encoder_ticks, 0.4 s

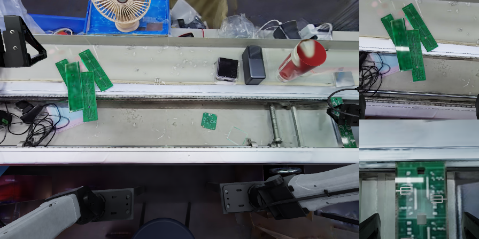R joints -64 121 75 -30 -26 -58, 253 -579 114, 49 -1 -87, -4 -100 -2, 75. L joints 13 78 98 -84 6 11, 278 279 419, 45 -1 -89, 2 -100 2, 98. Camera 65 10 684, 30 -5 -95, -5 -100 3
1318,3420,2898,1710,1749,1387,75,2198,2936,3159,1097,2121,2171,98

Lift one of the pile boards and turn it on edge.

1320,3392,2901,1681,1747,1392,75,2198,2936,3159,1097,2121,2171,98
